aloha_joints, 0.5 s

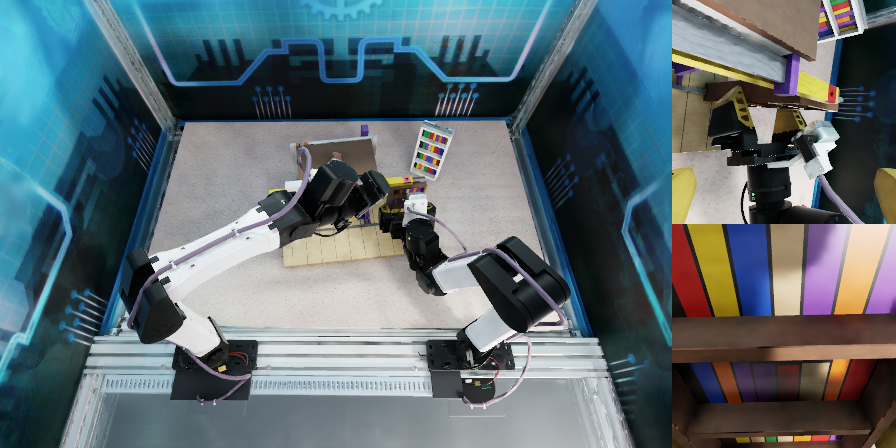R joints 32 91 20 55 25 8, 357 -164 112, 96 11 -25, 11 -99 -1, 84. L joints -54 89 79 -28 -5 -77, 284 -59 260, 54 -58 -61, 17 -63 76, 92. Camera -152 -7 942, 48 2 -88, 0 -100 -2
[-0.936, 1.554, 1.385, -0.482, -0.095, -1.341, 0.99, 0.555, 1.584, 0.344, 0.957, 0.432, 0.135, 0.90]

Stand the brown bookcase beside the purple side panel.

[-0.936, 1.554, 1.385, -0.482, -0.095, -1.341, 1.00, 0.613, 1.604, 0.381, 0.924, 0.500, 0.151, 0.46]
